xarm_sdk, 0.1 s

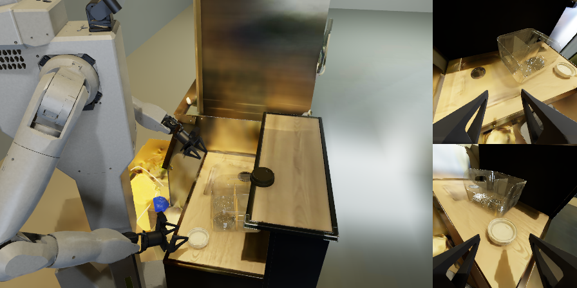R 277 -127 87, 91 34 -25, 39 -90 19, 89. L 400 267 184, 69 -52 -51, -60 -80 0, 60. Camera 306 -1034 1135, 10 82 -56, 99 -12 0
right.set_servo_cartesian([276.6, -127.3, 87.2, 143.3, -71.7, 58.8])
right.set_gripper_position(841)
left.set_servo_cartesian([400.3, 266.7, 184.4, -179.5, -59.6, -37.5])
left.set_gripper_position(570)

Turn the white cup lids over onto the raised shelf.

right.set_servo_cartesian([278.5, -126.2, 79.8, 155.2, -73.6, 47.0])
right.set_gripper_position(850)
left.set_servo_cartesian([400.5, 266.9, 184.5, -179.3, -59.6, -37.6])
left.set_gripper_position(568)
